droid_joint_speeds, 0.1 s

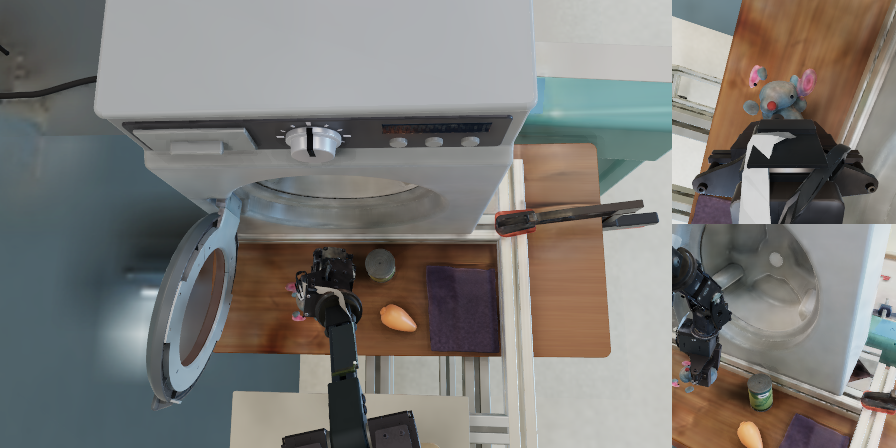R joints 14 14 37 21 40 -111, 253 98 92, -3 17 -99, 95 32 2, 31. Camera 168 -4 927, 21 11 -97, 4 -99 -10

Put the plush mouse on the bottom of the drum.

[0.00, 0.00, 0.01, 0.00, -0.01, 0.00, 0.74]
